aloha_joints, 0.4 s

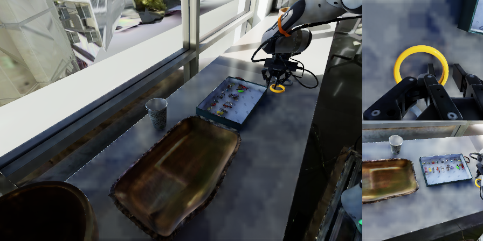R joints -18 33 -22 -108 18 139 23, 494 -400 14, 0 -1 -100, 96 28 0, 31. Camera 203 568 574, 54 -53 -66, -72 -69 -4
[-0.311, 0.567, -0.391, -1.886, 0.311, 2.422, 0.404, 0.35]

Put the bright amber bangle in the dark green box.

[-0.312, 0.569, -0.391, -1.883, 0.312, 2.422, 0.404, 0.00]
